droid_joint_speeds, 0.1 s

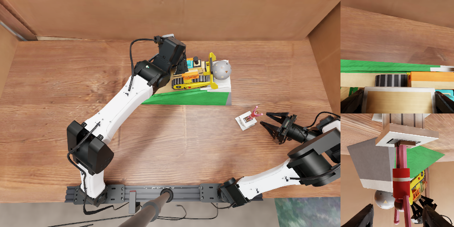R joints -58 123 82 -91 -61 46, 279 -419 117, 58 72 -38, -77 64 2, 42. L joints -37 118 111 -38 -13 -36, 479 -54 225, 69 -23 -69, -3 -95 30, 63. Camera 53 -33 850, 33 0 -95, -1 -100 0

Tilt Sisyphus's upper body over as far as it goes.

[0.00, 0.00, 0.00, 0.00, 0.00, 0.00, 0.50, 0.00, 0.00, 0.01, -0.01, 0.00, 0.00, 0.75]
